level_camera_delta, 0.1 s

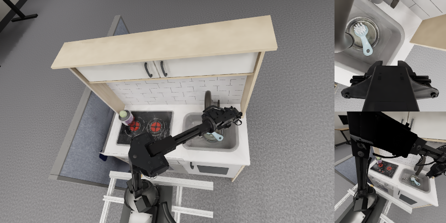R 92 638 277, 15 95 26, 88 -25 40, 24. Camera 746, -21 85 48, 97 24 0

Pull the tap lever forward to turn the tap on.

R510518515515505510499
